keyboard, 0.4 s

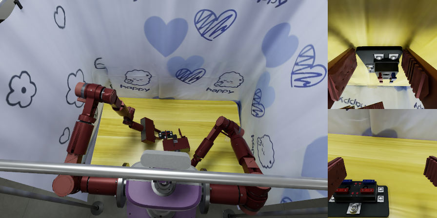R 81 1193 519, -14 25 96, 99 -2 15, 85. L -11 1252 517, 64 77 6, -10 1 100, 49. Camera 1270, 2 86 50, 100 -2 0

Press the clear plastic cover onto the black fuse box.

R> a11 r8 w29 k2 q9 l12 L> x42
